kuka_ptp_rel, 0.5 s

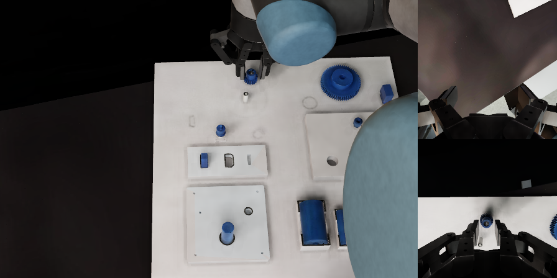R joints -187 -57 93 -125 -90 10, 660 -195 44, -1 0 -100, -29 -96 0, 24. L joints -205 -117 115 -88 -91 17, 323 246 308, -1 -2 -100, -66 -75 2, 85. Camera 186 35 789, 45 -15 -88, -32 -95 0

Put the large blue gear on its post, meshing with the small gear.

R: PTP_REL {A1 -5.34, A2 -3.10, A3 4.38, A4 -1.28, A5 0.07, A6 -5.48}
R: GRIP(40.1)
